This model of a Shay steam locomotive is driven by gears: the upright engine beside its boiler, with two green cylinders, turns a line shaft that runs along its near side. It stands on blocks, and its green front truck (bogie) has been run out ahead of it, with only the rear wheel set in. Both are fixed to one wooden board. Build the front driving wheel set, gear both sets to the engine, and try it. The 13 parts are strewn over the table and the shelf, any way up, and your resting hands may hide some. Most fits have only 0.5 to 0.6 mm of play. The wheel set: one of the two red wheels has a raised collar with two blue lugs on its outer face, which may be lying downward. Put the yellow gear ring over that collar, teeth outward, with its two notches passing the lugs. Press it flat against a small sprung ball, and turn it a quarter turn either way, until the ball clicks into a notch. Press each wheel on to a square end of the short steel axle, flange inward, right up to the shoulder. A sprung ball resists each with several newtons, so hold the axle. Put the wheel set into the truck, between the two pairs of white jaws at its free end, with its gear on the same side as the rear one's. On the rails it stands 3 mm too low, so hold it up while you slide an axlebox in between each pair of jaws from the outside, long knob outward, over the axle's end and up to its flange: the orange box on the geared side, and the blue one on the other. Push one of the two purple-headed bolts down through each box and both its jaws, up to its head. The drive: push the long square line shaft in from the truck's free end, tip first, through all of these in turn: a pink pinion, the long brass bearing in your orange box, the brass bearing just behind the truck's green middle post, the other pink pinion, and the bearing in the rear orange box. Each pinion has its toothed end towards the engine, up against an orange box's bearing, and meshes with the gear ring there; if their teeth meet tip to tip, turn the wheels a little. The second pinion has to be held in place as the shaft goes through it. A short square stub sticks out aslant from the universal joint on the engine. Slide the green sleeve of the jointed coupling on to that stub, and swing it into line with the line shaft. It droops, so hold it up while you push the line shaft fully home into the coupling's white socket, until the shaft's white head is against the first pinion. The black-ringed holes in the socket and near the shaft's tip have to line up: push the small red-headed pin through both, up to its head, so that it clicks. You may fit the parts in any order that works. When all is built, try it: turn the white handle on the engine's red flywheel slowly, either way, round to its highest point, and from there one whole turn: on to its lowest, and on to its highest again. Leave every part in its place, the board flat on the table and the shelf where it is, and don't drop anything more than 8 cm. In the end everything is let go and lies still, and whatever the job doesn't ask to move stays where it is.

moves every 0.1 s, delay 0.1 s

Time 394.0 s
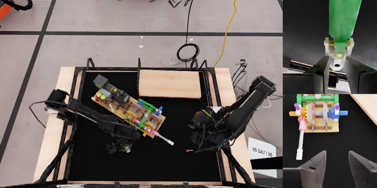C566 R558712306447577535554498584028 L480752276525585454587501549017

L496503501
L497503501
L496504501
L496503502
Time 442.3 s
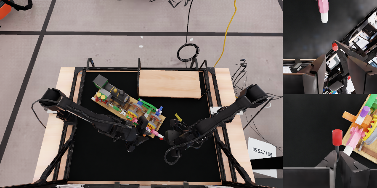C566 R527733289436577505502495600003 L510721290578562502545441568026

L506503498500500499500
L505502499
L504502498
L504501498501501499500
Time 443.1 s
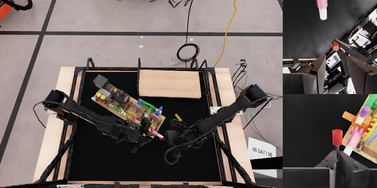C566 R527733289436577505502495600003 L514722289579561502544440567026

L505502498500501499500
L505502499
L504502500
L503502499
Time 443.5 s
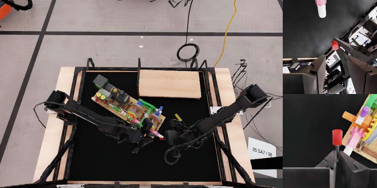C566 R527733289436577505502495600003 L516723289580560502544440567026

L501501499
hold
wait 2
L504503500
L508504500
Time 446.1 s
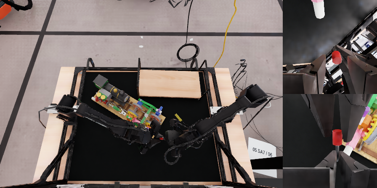C566 R527733289436577505502495600003 L525730289579561502544440567026

L500500500500500501474
L500500500500500500487
L500501501500500500491
L500501501500500500491
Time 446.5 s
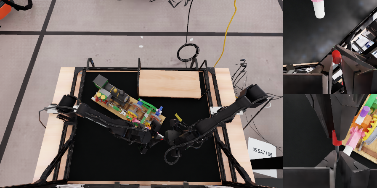C566 R527733289436577505502495600003 L525730288579561502544440567010

L500500500500500500491
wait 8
R500500500500500500514
R499499499500500500512
R499499499500500500509
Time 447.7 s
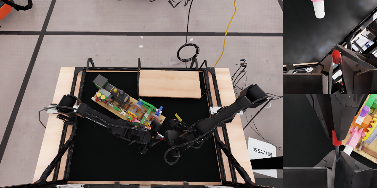C566 R527733289436577505502495600014 L525730289579561502544440567010

hold
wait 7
R504495500
R508492500
R508490499
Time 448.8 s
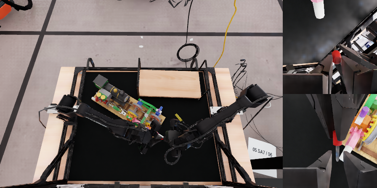C566 R529732289436577505501495600014 L525730289579561502544440567010

R508490499
R509488499
R509489499
R509489499
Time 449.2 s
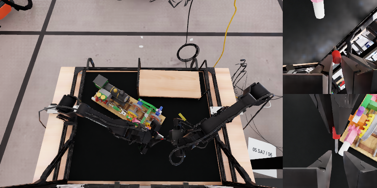C566 R532728289436577505501495600014 L525730289579561502544440567010

R509488499
R508489498
R504494499
R501497500
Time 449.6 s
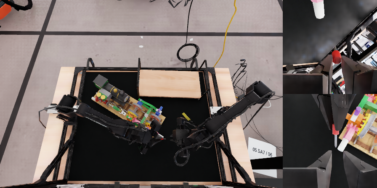C566 R535724288436577505501495600014 L525730289579561502544440567010

hold
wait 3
L495500503499500502492
L490499506499499504492
L487498509500498505492
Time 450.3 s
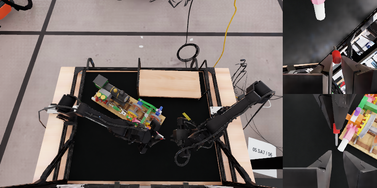C566 R535724289436577505502495600014 L524730289578563502545441567010

L487498508500498505491
L488498507500498504492
L488498508499498504492
L488498508499499505492
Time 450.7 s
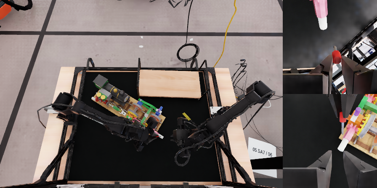C566 R535724289436577505502495600014 L518729293573568504547445568010

L488499509500499505492
L488499509500498505492
L487499509500498504492
L487499508500498505492
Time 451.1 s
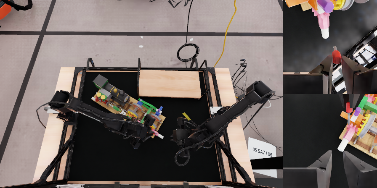C566 R535724289436577505502495600014 L514729296569573506550448569010

L488498508500498505492
L491498506499499503492
L491498506499499503492
L489499507500499504492
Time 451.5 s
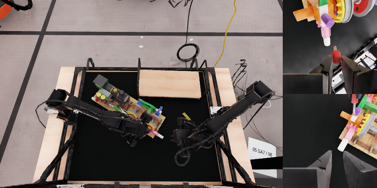C566 R535724289436577505502495600014 L509728299564577507551451571010

L487500509500498505492
L488500509500498505492
L487500509499498505492
L488499509499498505492
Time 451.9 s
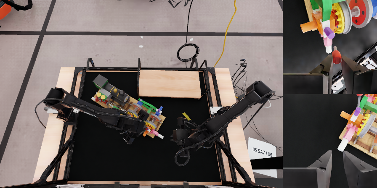C566 R535724289436577505502495600014 L504728302558581508553454572010

L488500508500498505492
L488500508500498505492
L488500509500498505492
L488500509500499505492
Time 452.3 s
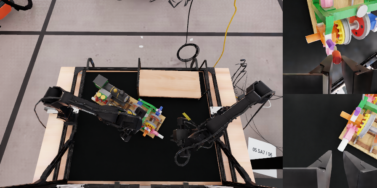C566 R535724289436577505502495600014 L499728305552585510554459574010

L488500509500498505492
L488501508499498505492
L488501509499498505492
L487501509499498505492
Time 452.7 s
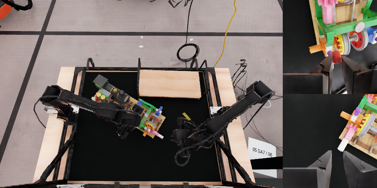C566 R535724289436577505502495600014 L494728309546588511554463575010

L492501506500499503492
L493500506500499503492
L490501507500499504492
L488501509500498505492
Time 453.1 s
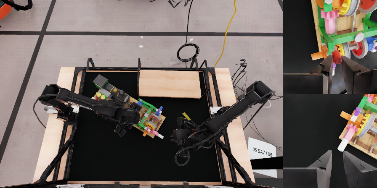C566 R535724289436577505502495600014 L490729312540591511555466577010

L488502509500498505492
L488501509499498505492
L488502509499498505492
L489502509500498505492
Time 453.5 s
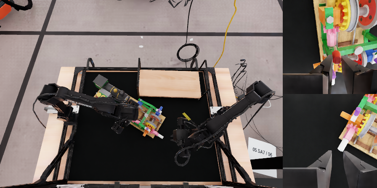C566 R535724289436577505502495600014 L485729316533594512555471578010

L489502509500498505492
L489502510500498505492
L489502510500498505492
L489503508500499506492
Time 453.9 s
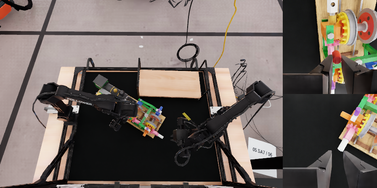C566 R535724289436577505502495600014 L481730320526596513554474580010

L490503508499499505492
L491503507499498504492
L493502507500498503492
L493502506500499503492
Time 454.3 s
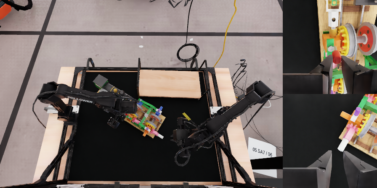C566 R535724289436577505502495600014 L477731323519597513554478581010

L495501504
L496503504500499502492
L497503503500499502492
L497504503
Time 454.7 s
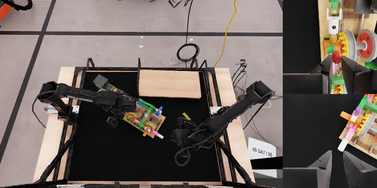C566 R535724289436577505502495600014 L475732324516598513554480582010

L497504503500500502492
L497504503
L498502503500499502492
L498503503
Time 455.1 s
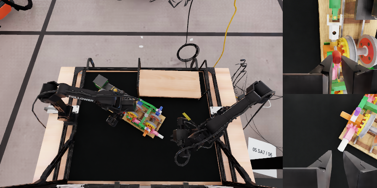C566 R535724289436577505502495600014 L474734326514598514554481582010

L498503503
L497503503500500501492
L497502503500500502492
L498503503
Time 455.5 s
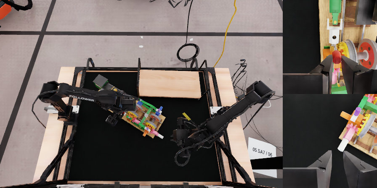C566 R535724289436577505502495600014 L473735327512598514554482583010

L498503503500499501492
L498503502
L498503502499499501492
L499502502
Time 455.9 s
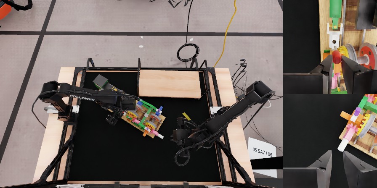C566 R535724289436577505502495600014 L472736328510599514553483583010

hold
hold
hold
hold
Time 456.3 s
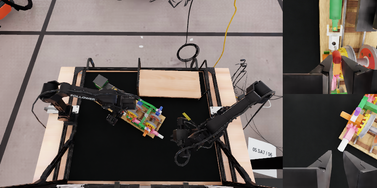C566 R535724289436577505502495600014 L472737328510599513553484583010

L500502500
L500504500
L500505500501501500491
L500505500
L499505500
L499505500
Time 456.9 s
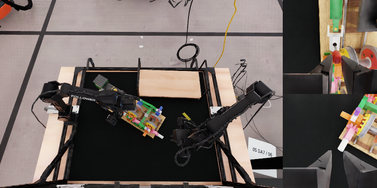C566 R535724289436577505502495600014 L472739328510599514554483583010

L500505500
L500505501
L501505502
L501505501
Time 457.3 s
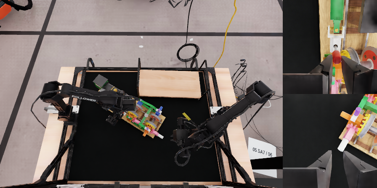C566 R535724289436577505502495600014 L472740328510599514554483583010

L501504500
L500502500
L500501501
L500501500
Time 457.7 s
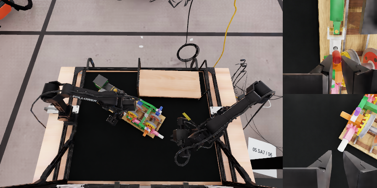C566 R535724289436577505502495600014 L472741328510599514554483583010

hold
hold
hold
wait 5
L500502500500500501491
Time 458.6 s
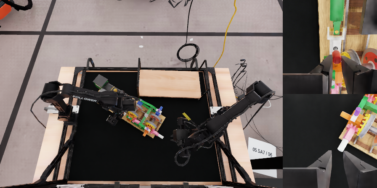C566 R535724289436577505502495600014 L472742328510599514554483583010

L500504501501500503491
L501503501
L501502501
L500503501501500501491
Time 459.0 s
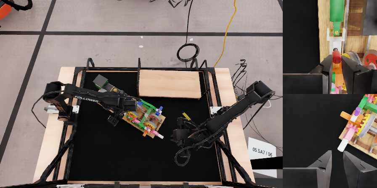C566 R535724289436577505502495600014 L472743329508599514554484583010

L500505501
L500504500
L500503501
L500505501
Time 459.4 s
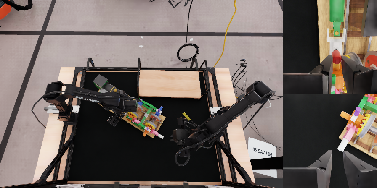C566 R535724289436577505502495600014 L472744329507599515554484582010

L501506500
L500505500
L499503500
L499503500
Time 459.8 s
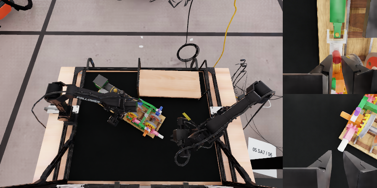C566 R535724289436577505502495600014 L472745329507599515554483582010

L499502500
L499501500
L501500501
hold
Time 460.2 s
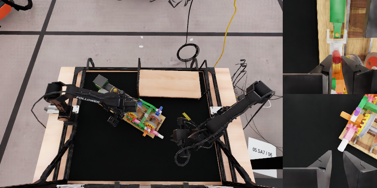C566 R535724289436577505502495600014 L472745329507599515554483582010

hold
hold
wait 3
L500500500500500500514
L501500500500500500509
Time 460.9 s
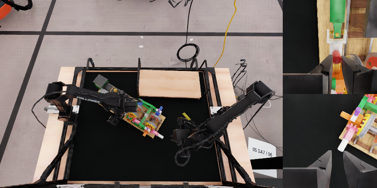C566 R535724289436577505502495600014 L472745329507599515554484582010

L501500500500500500506
hold
hold
hold
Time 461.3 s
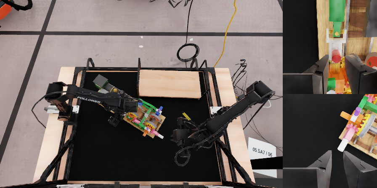C566 R535724289436577505502495600014 L472746329507599515554484582018

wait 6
L499494500
L497489500
L497485500499500499500
L498485500
L499491500
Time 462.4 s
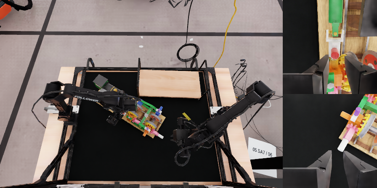C566 R535724289436577505502495600014 L472740329508599514554484583018

L497492504499500499500
L494492507498500498500
L493490508497500497500
L492490507496500497500
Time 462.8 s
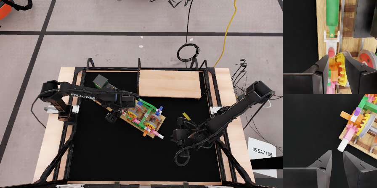C566 R535724289436577505502495600014 L470737331510599512554485583018

L493490508497500497500
L492490508497500498500
L494492507497500498500
L492494507497500498507
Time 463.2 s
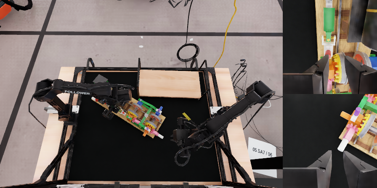C566 R535724289436577505502495600014 L468733334513599508553486584018

L491495507497500497507
L489495508496500498505
L489495508496500497500
L489495508496500497500
